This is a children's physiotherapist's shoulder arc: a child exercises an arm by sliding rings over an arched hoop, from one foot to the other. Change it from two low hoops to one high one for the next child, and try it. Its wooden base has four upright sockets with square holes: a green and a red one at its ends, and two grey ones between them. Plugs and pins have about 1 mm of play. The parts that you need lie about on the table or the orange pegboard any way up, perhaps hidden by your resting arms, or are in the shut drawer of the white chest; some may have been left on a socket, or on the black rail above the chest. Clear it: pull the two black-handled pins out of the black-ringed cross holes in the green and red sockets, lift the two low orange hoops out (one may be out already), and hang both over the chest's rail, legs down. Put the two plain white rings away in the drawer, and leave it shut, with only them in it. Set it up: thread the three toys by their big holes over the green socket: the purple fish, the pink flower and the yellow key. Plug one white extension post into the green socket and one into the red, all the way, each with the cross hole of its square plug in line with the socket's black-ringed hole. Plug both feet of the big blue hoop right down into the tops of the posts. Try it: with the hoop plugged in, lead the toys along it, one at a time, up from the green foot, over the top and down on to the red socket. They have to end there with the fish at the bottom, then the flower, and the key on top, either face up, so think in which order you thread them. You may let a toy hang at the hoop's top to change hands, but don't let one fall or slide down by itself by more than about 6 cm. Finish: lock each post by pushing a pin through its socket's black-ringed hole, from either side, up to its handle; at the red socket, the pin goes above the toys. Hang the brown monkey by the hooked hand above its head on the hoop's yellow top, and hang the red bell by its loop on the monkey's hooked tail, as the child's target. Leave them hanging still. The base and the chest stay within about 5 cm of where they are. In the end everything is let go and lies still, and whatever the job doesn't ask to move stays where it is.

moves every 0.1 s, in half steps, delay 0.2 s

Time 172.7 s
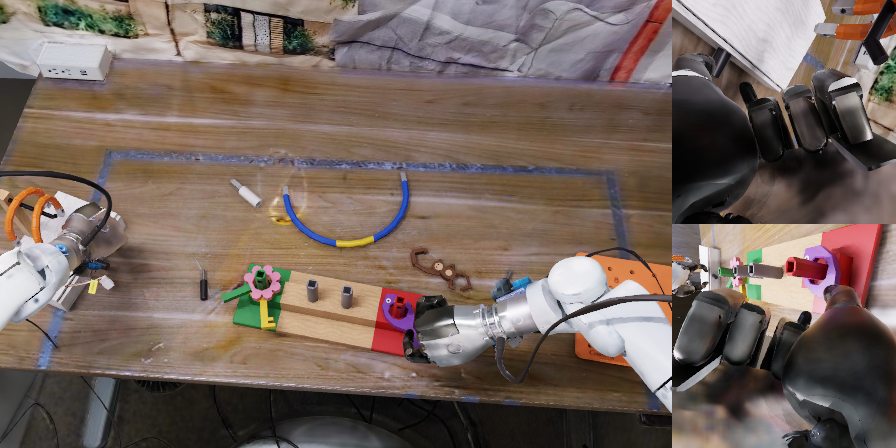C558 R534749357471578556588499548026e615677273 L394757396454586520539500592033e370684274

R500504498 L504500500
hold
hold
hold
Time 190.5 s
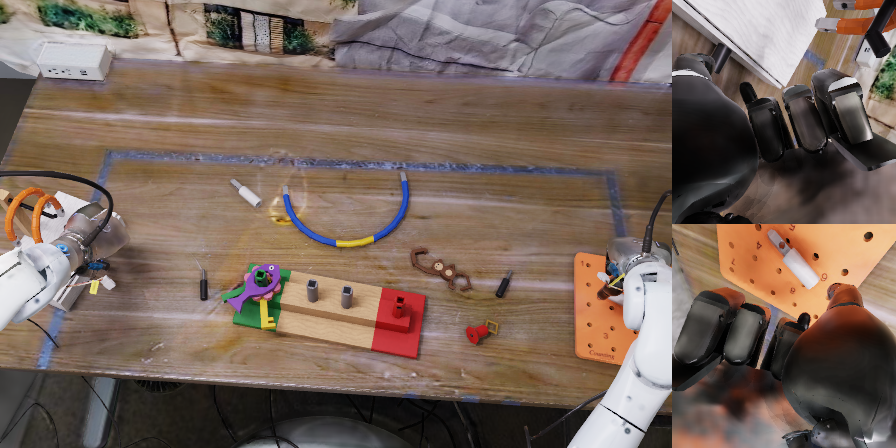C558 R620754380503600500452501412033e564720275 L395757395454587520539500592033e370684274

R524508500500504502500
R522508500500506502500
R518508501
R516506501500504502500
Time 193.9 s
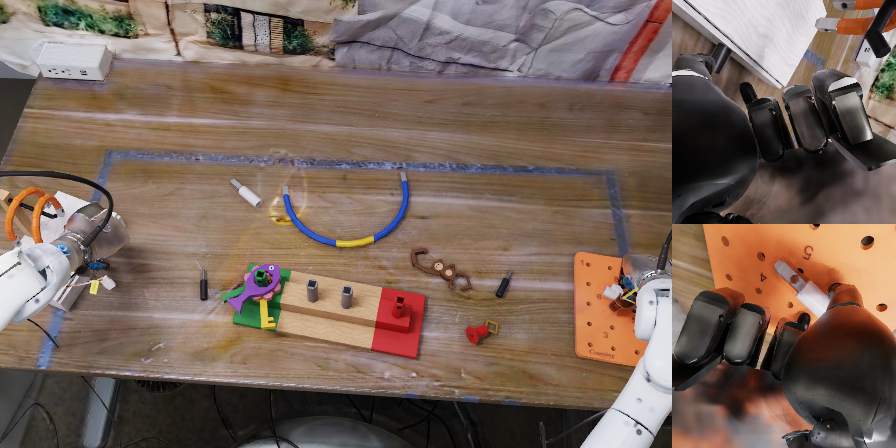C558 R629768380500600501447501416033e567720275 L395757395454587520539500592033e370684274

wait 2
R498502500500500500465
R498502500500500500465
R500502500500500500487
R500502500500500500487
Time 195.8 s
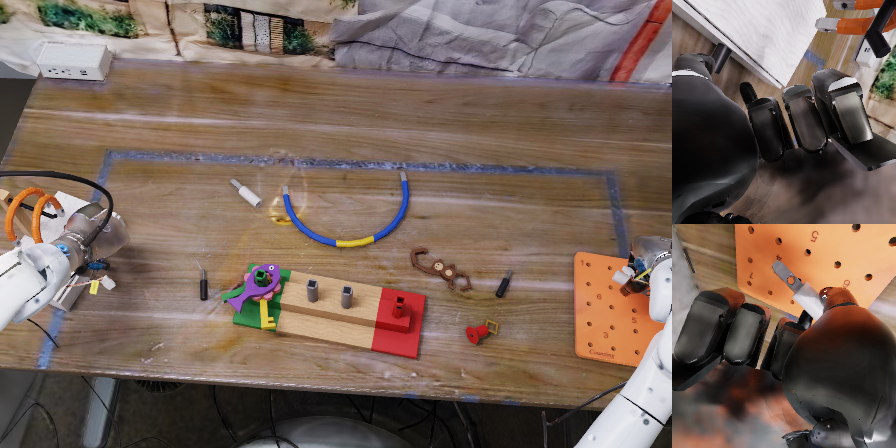C558 R625746379499600499446499416016e571718278 L395757395454587520539500592033e370684274

R458404501506500500490
R433440491504500502490
R416484485502498504490e572474428
R420502484502498502490
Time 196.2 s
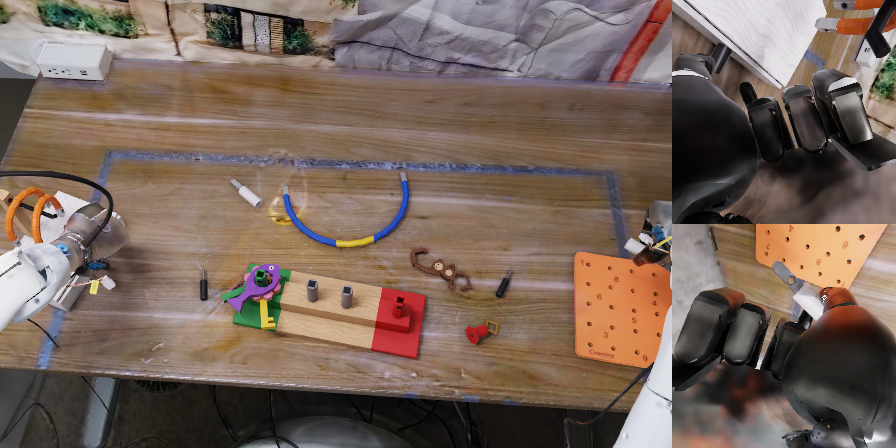C558 R618724380495600506444502417016e583714274 L395757395454587520539500592033e370684274

R417506489506500505490
R443502495504500504490
R439502495504498506490e508498479
R433498493506500505490e506498479
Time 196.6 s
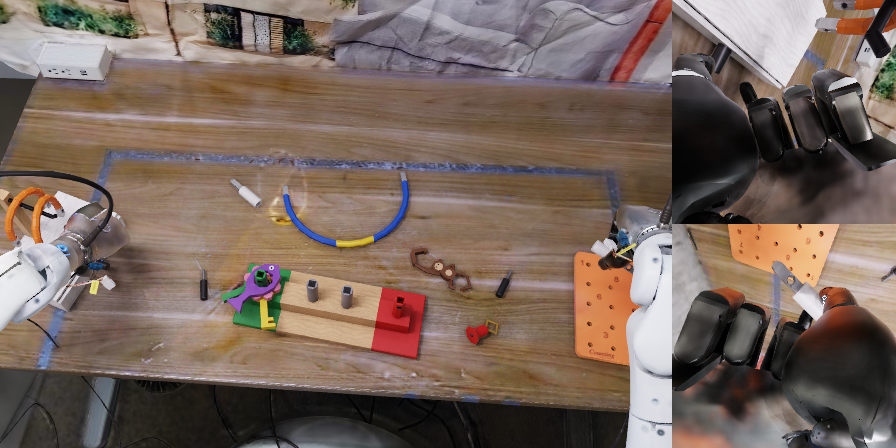C558 R604724377493599509444503417016e589712265 L395757395454587520539500592033e370684274

R419498490507500507490
R441502493504500506490
R441502493506500505490
R433500493509502507490e495504486
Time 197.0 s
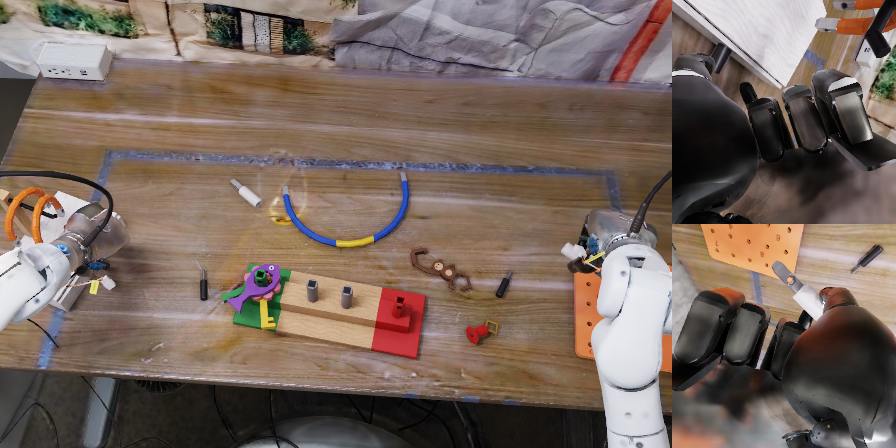C558 R592724376489599513443504418016e589713262 L395757395454587520539500592033e370684274

R415500491509500509490e497504486
R443502493504498506490
R439504493509498509490
R433502493513504515490
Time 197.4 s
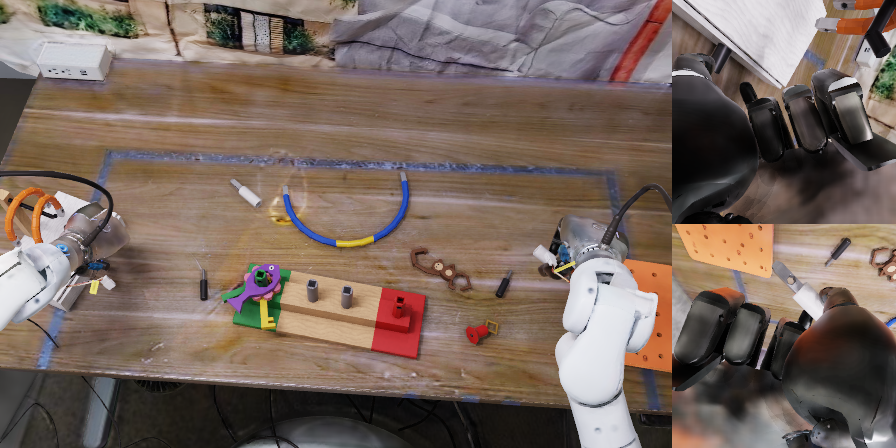C558 R580723375484597518442506419016e586714259 L395757395454587520539500592033e370684274

R421504490513504517490e474516474
R419506490516502519490e473514466
R419506488520502518490
R425508486518504519490
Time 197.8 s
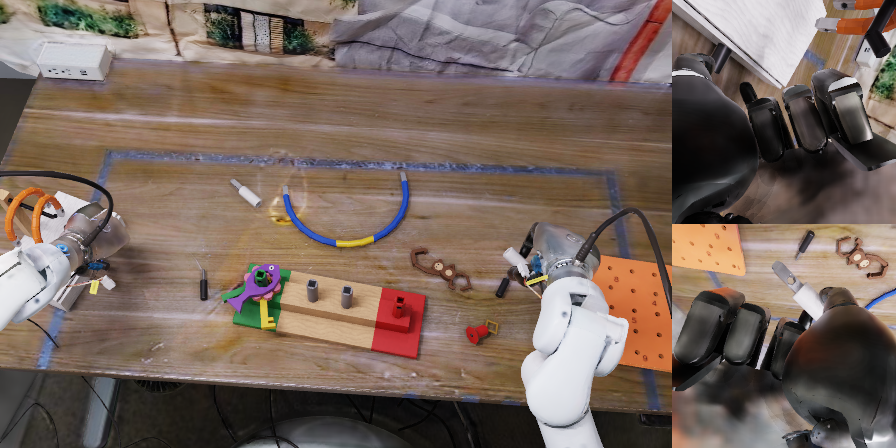C558 R568723374475592530438508422016e580718255 L395757395454587520539500592033e370684274

R423510486516504521490
R421508488518504521490
R425510486516504521490
R422510484516504521490
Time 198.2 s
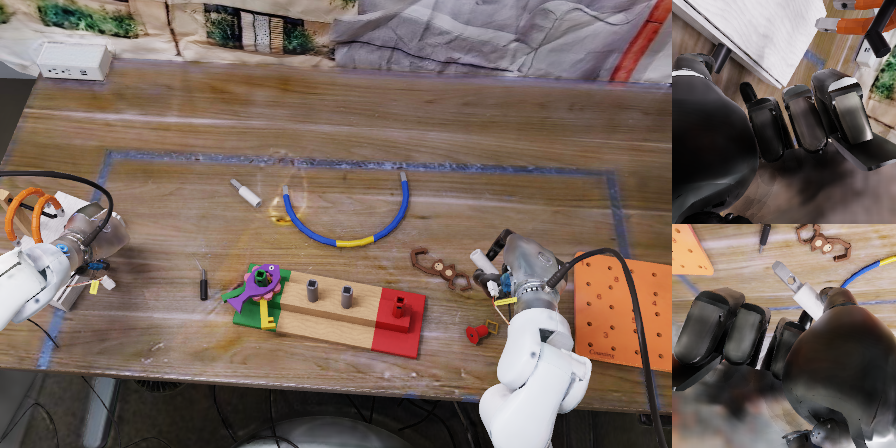C558 R554723373465583543433511426016e569721246 L395757395454587520539500592033e370684274

R421508486518504521490
R422510484516502521490
R433514485516504523490
R445512488518506523490
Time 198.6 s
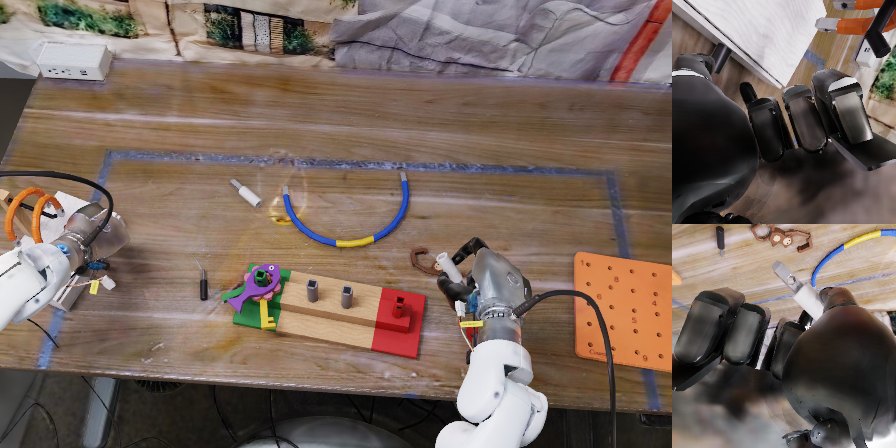C558 R540724371456571555430511430016e558722234 L395757395454587520539500592033e370684274

R457514489513504517490
R473518490518504519490
R481518493524506524490
R497528490524510526490
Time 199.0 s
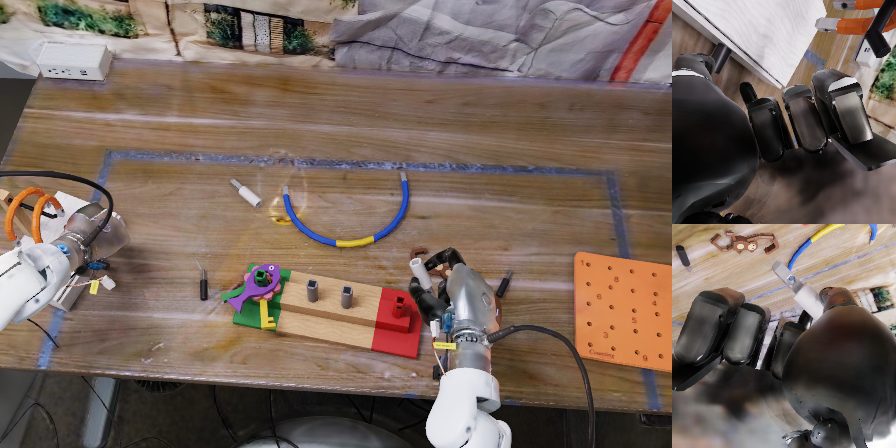C558 R531724370448555565426510433016e549719223 L395757395454587520539500592033e370684274

R501528492522510526490
R500528494522510526490
R498526494524510526490
R500522496513506515490
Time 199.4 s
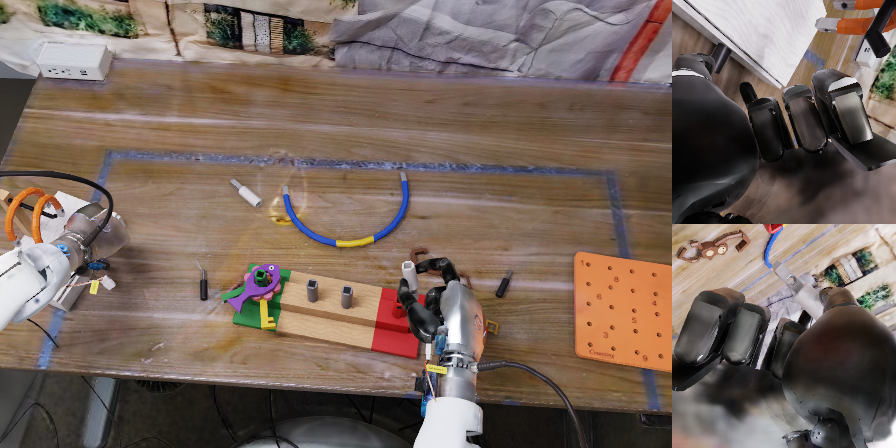C558 R529726369444530577421506440016e544715215 L395757395454587520539500592033e370684274

R498524496513506515490
R496512498524508522490
R492520499522506522490
R494522500515506517490
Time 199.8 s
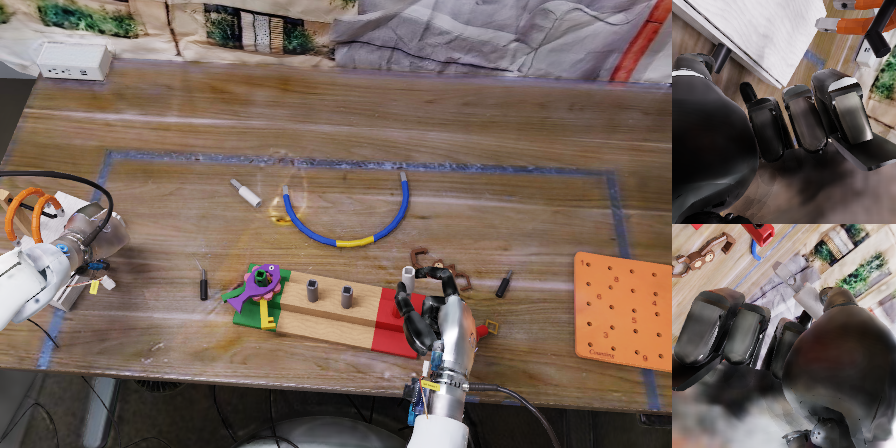C558 R528728369445510583417503445016e542714214 L395757395454587520539500592033e370684274

R498510502509504509490
R498506502e509504507
Re510502503
R496498502
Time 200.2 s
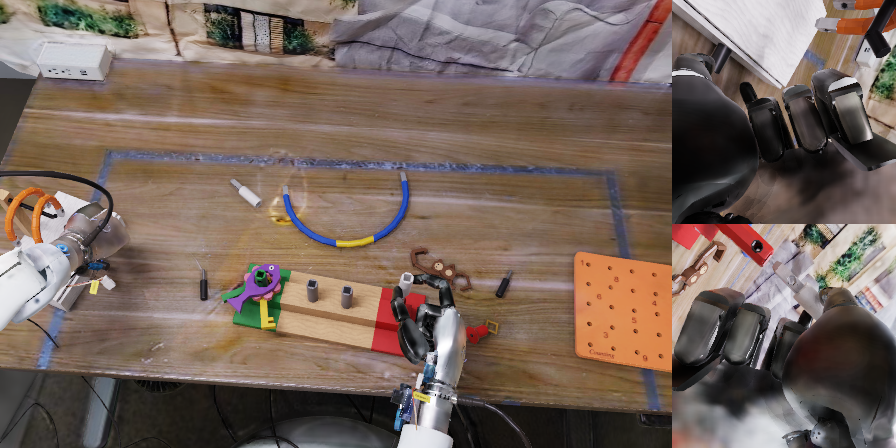C558 R528731368447500585415500447016e541716217 L395757395454587520539500592033e370684274

hold
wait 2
R498504502495500492490
R496510504491500487490
R496504502491500491490
